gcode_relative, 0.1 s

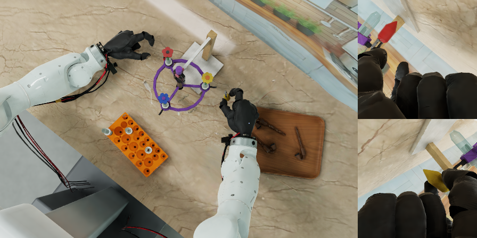R 605 -128 110, 12 92 -37, -99 14 3, 16, tips -24 -120 186, -7 -147 195, -24 -119 109, -11 -114 98, 0 -120 88. L 580 164 91, 28 -92 -26, 95 30 -4, 23, tips -40 137 199, -31 160 193, -32 128 106, -16 126 95, -5 130 83. Camera 352 -123 1292, 9 6 -99, 61 -79 0

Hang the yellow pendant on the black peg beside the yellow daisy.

T1 G91 G1 X2.5 Y2.2 Z-1.8 A0.8 B-0.2 C-0.6 S0.0
T2 G91 G1 X0.0 Y0.0 Z0.0 A0.0 B0.0 C0.0 S24.5
